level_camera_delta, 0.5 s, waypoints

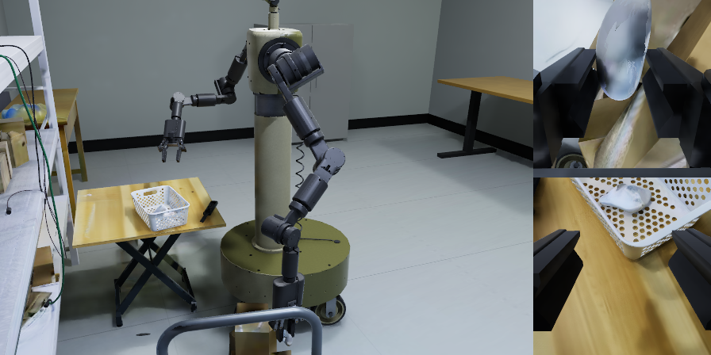R -435 654 2031, -2 71 -71, -100 1 4, 51. L 57 935 1176, -4 100 6, -87 0 -50, 27. Base. Camera 848, 0 34 94, 100 0 0

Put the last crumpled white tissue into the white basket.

R500500500500500500499 L502429497500502501488 B500500500
